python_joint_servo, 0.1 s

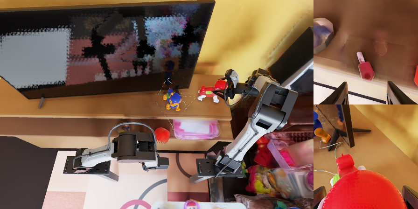R joints -25 112 73 -45 -62 -83, 393 -330 257, 42 78 -46, 88 -48 -1, 80. L joints -86 141 55 -21 -57 -110, 157 66 39, 82 22 -53, 26 -97 0, 42. Camera -128 -8 1015, 47 0 -88, 2 -100 1
right.servo_j([-0.440, 1.961, 1.277, -0.785, -1.090, -1.440])
right.gripper.move(0.080)
left.servo_j([-1.502, 2.464, 0.964, -0.370, -0.986, -1.926])
left.gripper.move(0.042)

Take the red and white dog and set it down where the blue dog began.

right.servo_j([-0.440, 1.963, 1.279, -0.794, -1.078, -1.443])
right.gripper.move(0.098)
left.servo_j([-1.502, 2.465, 0.948, -0.361, -0.987, -1.927])
